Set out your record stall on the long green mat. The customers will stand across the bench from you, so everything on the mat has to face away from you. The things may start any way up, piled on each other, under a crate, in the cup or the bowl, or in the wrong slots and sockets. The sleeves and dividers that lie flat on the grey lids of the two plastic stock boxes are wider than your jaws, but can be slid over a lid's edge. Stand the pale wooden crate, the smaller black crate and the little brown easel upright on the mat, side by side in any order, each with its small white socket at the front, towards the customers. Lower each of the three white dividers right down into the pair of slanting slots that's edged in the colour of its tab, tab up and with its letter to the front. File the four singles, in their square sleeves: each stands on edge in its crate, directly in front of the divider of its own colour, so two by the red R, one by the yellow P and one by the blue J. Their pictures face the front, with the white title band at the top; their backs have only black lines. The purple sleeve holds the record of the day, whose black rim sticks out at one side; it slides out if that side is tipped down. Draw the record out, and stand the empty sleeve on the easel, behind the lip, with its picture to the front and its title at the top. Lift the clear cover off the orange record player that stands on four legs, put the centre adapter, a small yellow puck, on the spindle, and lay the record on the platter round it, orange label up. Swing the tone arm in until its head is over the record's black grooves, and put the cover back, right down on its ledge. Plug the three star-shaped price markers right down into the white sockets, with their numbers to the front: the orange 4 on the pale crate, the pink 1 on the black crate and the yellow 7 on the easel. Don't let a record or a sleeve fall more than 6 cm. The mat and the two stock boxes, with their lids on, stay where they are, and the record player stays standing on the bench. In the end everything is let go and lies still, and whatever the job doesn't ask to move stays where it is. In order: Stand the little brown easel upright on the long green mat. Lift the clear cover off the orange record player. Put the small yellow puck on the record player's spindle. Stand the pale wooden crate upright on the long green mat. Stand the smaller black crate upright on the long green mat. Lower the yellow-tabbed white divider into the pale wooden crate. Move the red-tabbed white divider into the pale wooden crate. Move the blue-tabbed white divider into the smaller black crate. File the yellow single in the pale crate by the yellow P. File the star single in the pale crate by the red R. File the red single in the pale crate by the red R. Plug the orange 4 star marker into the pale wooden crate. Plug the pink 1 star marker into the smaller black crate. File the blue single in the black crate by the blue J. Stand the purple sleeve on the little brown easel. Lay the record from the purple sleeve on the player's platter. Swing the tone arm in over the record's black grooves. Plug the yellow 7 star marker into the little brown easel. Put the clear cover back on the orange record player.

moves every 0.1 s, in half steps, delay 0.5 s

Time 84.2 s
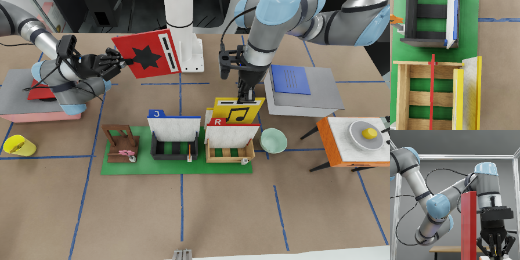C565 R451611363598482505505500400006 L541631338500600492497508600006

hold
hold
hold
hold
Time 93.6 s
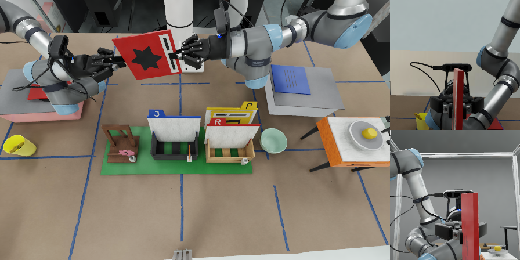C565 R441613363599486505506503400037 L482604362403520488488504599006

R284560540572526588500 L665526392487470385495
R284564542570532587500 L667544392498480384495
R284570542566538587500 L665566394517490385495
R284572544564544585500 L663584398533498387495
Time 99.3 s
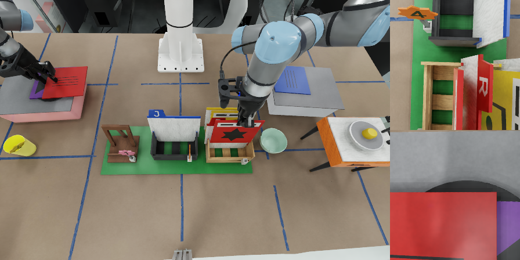C565 R341670384513599502402513487048 L541638320501600492498508600006

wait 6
L500520498
L500540498
L500564496
L502586498
L502596498
L502600498
L504590500
L504578500
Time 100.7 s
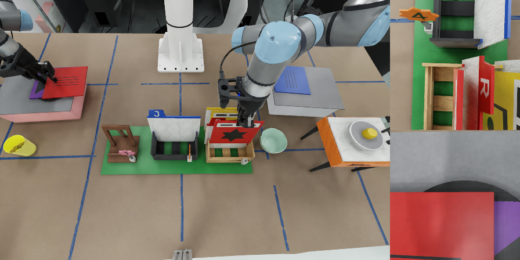C565 R340670384513599502402513487048 L540640320500600492498508600006

L504560502
L502546502
L502532502
L502522502
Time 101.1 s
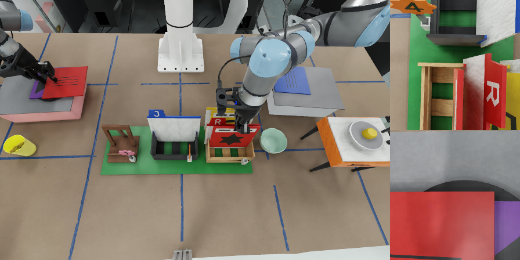C565 R341670384513599502402513487048 L540650319500600492498508600006

L502514502
L504510504
L504508504
L502506502
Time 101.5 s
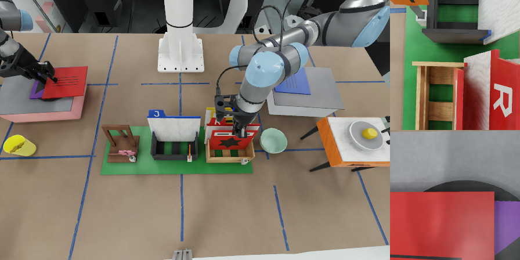C565 R341670384513599502402513487048 L540656319500600492498508600006

hold
hold
hold
hold
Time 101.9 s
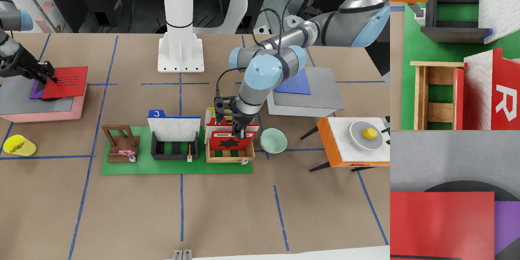C565 R341670384513599502402513487048 L540658319500600492498508600006

hold
R500478500 L500496500500500500514
R498456500500500502500 L500496500500500500509
R520432501497500518479 L500472502500500498509
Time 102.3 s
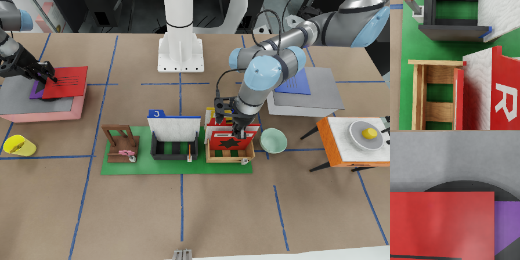C565 R341670384513599502402513487048 L541659319500600492498508600006

R542416504494500534479 L498450504500500500509
R574408506491500554479 L490426502500492498513
R598404511491500570490 L484410497500484500513
R610408511490500578492 L461418486504460498514
R615410514490500580500 L441430473508438496514
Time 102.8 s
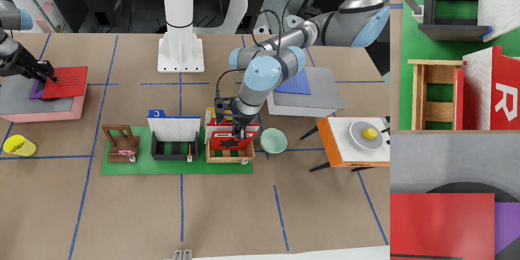C565 R341667384512599501402512487048 L541659319501600492498508600015

R615416516490498580500 L420446462512416495500
R619418518488498582500 L406460453514400495500
R629424518488498586500 L396472447516390493500
R639426519488498590500 L391482445516384493500
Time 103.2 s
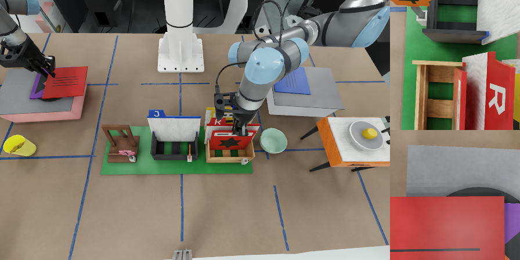C565 R350657384489599499401489488027 L539650320502600493493507600026

R651442521488498594500 L387496443516382493500
R663456524487498600500 L387506443516382493500
R645496525485498601500 L387518443516382493500
R625532524485496601500 L389528445516382493500
